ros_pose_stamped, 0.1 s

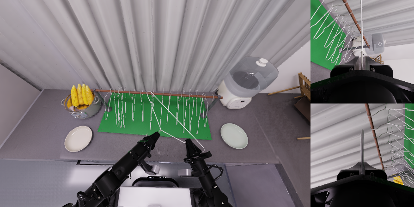R 263 -162 349, 94 33 5, -6 33 -94, 2. L 276 -11 404, 71 -65 -28, 5 -35 93, 12. Camera 150 -9 865, 53 0 -85, 0 -100 0
right_pose: {position: {x: 0.2633, y: -0.1625, z: 0.3489}, orientation: {x: -0.485, y: 0.487, z: -0.315, w: 0.654}}
right_gripper: {position: 0.0024}
left_pose: {position: {x: 0.2760, y: -0.0111, z: 0.4042}, orientation: {x: 0.765, y: 0.238, z: 0.301, w: 0.517}}
left_gripper: {position: 0.0122}

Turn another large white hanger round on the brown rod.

right_pose: {position: {x: 0.2635, y: -0.1628, z: 0.3489}, orientation: {x: -0.485, y: 0.488, z: -0.315, w: 0.654}}
right_gripper: {position: 0.0000}
left_pose: {position: {x: 0.2738, y: -0.0088, z: 0.4053}, orientation: {x: 0.764, y: 0.241, z: 0.297, w: 0.519}}
left_gripper: {position: 0.0531}
